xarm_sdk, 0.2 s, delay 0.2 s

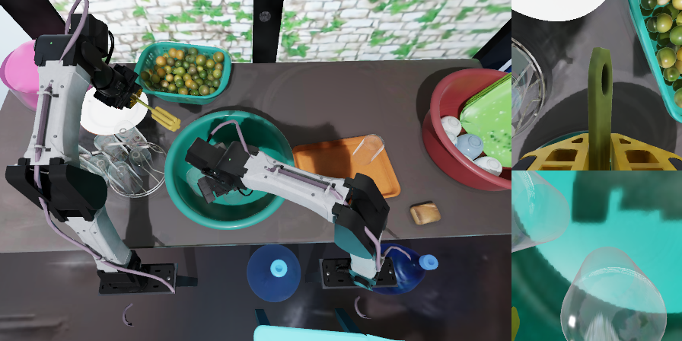R 240 53 118, 24 14 -96, 46 -89 -1, 93. L 448 295 233, 33 -7 -94, 77 -56 31, 9. Camera -24 -17 823, 39 -1 -92, -3 -100 0
right.set_servo_cartesian([240.0, 53.2, 118.1, -179.1, -15.9, 27.1])
right.set_gripper_position(844)
left.set_servo_cartesian([447.7, 295.1, 233.3, 161.5, -7.3, 56.7])
left.set_gripper_position(79)

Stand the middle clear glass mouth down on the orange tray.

right.set_servo_cartesian([239.1, 45.4, 86.8, -180.2, -14.0, 27.4])
right.set_gripper_position(849)
left.set_servo_cartesian([447.7, 294.9, 233.4, 161.5, -7.3, 56.6])
left.set_gripper_position(0)
